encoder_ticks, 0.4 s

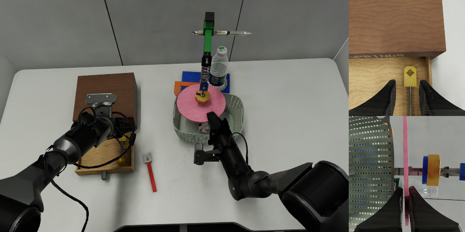R joints 38 117 -40 24 -66 -98, 414 -86 134, 95 27 -13, 13 2 99, 3. L joints -18 100 -63 19 31 -34, 402 195 112, 46 -1 -89, 0 -100 1, 21. Camera 11 6 880, 48 2 -88, -2 -100 -3
2485,3381,1591,2321,1300,937,3,1841,3187,1330,2261,2400,1666,21

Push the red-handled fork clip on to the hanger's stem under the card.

2485,3357,1596,2322,1295,926,0,1727,3161,1404,2374,2416,1420,32
